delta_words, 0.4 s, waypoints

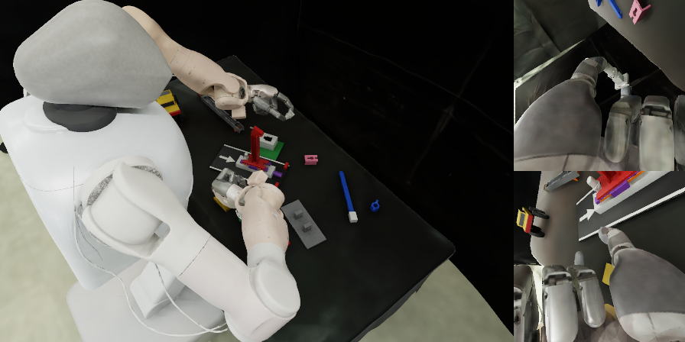R -91 873 652, -2 29 96, 100 5 0, 41, tips -49 -72 200, -45 -121 199, -22 -78 97, -3 -80 91, 16 -85 80. L 91 816 865, 66 49 -57, 48 31 82, 40, tips -46 73 197, -46 124 198, -25 78 97, -3 80 93, 15 86 83. Camera 950, -1 79 61, 100 1 0

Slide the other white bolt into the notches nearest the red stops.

R right 0 tipaway 0 open 2t500500500i500501500 L left 6 up 51 near 25 tipnear 26 ccw 13 tipleft 2 close 16t500499500i500500500
